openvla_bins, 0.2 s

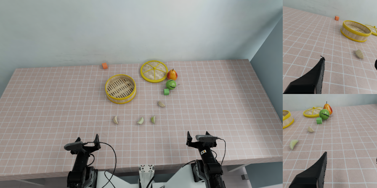R 312 221 943, -3 -53 85, 100 3 5, 100. L -288 241 924, -3 -57 82, 97 -20 -11, 100. Camera 1023, -2 -56 -83

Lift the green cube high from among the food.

126 116 119 118 126 128 255 128 128 128 128 128 128 255
